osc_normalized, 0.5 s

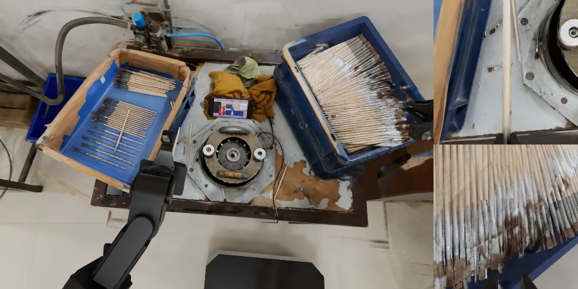R 762 -166 325, 60 35 -72, 67 27 69, 14. L 580 406 243, 45 2 -89, -9 -99 -7, 4. Base. Camera 457 282 886, 29 2 -96, 9 -100 1

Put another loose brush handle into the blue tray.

[0.000, 0.000, 0.000, 0.000, 0.000, 0.000, 0.71, 0.105, 0.362, 0.018, 0.034, 0.032, -0.031, 1.00, 0.000, 0.000, 0.000]
